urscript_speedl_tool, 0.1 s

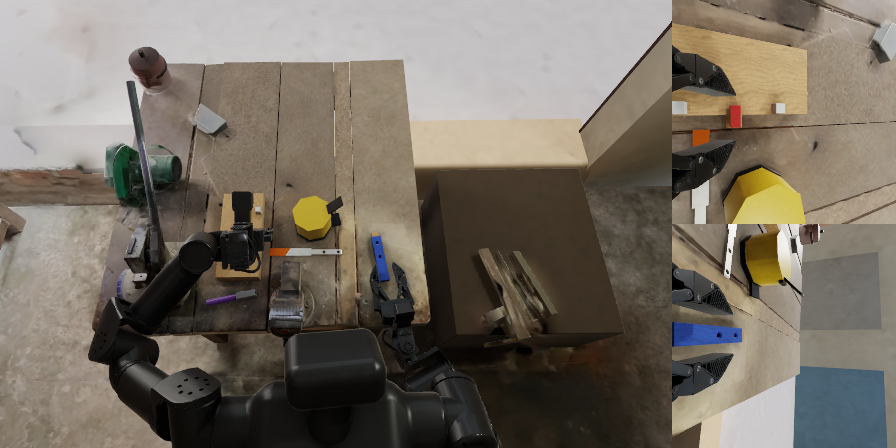R 135 1165 380, -15 21 97, 99 0 15, 47. L -226 1135 478, 0 86 51, 100 -1 1, 53. Camera 1265, 0 91 41, 100 0 0

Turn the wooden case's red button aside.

speedl(in_tool([0.000, 0.000, 0.000, 0.00, 0.00, 0.00]), a=5) # right
rq_move(141) # right
speedl(in_tool([-0.007, 0.021, 0.046, -0.05, 0.00, -0.01]), a=5) # left
rq_move(127) # left
